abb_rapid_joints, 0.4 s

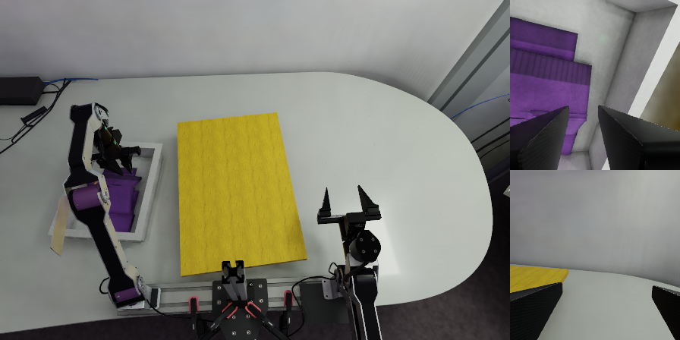R joints -1 1 0 1 -1 -4, 239 -296 210, 100 0 0, 0 -100 7, 89. L joints 14 133 117 -89 4 10, 386 365 101, -21 -14 -97, 9 -99 12, 31. Camera -100 -25 1004, 46 -3 -89, -5 -100 1
T_ROB_R: MoveAbsJ [-0.7,0.7,0.4,0.8,-1.3,-4.0], vmax, fine, tool0;
T_ROB_R: g_MoveTo 88.6;
T_ROB_L: MoveAbsJ [13.6,132.7,117.0,-88.6,4.5,9.8], vmax, fine, tool0;
T_ROB_L: g_MoveTo 30.7;

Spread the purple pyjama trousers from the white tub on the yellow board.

T_ROB_L: MoveAbsJ [13.1,135.8,120.0,-90.0,5.5,9.1], vmax, fine, tool0;
T_ROB_L: g_MoveTo 30.0;
